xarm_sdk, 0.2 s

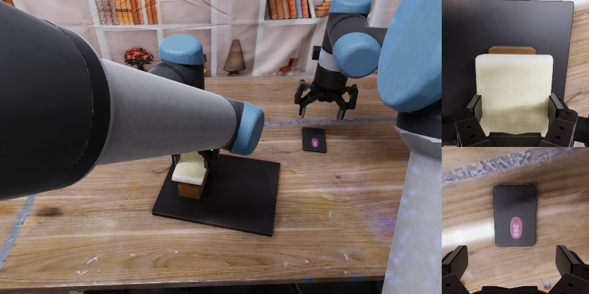R 676 -227 103, 0 0 -100, -21 -98 0, 85. L 546 108 82, 0 0 -100, 24 97 0, 62. Camera 28 64 646, 71 -3 -71, -5 -100 0
right.set_servo_cartesian([676.1, -227.4, 103.1, 179.7, 0.0, -12.3])
right.set_gripper_position(849)
left.set_servo_cartesian([546.3, 107.7, 82.1, 180.0, 0.1, 165.8])
left.set_gripper_position(620)

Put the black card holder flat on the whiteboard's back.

right.set_servo_cartesian([676.1, -227.4, 103.1, 179.7, -0.1, -12.2])
right.set_gripper_position(850)
left.set_servo_cartesian([545.0, 105.8, 72.7, 179.9, 0.1, 165.6])
left.set_gripper_position(221)
